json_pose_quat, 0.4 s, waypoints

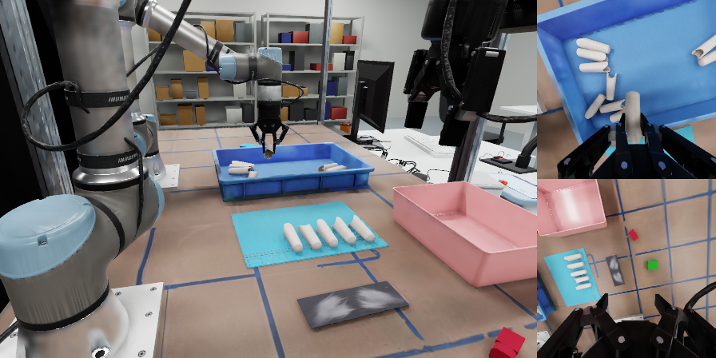R 496 -461 350, -7 1 -100, -21 -98 0, 87. L 441 211 140, 0 0 -100, 97 -25 0, 29. Camera 213 -791 448, 20 90 -37, 98 -22 1
{"right": {"position": [0.496, -0.461, 0.350], "rotation": [0.004, -0.994, 0.104, 0.036], "gripper": 0.087}, "left": {"position": [0.441, 0.211, 0.140], "rotation": [0.001, -0.790, -0.613, 0.001], "gripper": 0.029}}

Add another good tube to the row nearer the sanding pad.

{"left": {"position": [0.451, 0.149, 0.131], "rotation": [0.001, -0.924, -0.382, 0.001], "gripper": 0.000}}
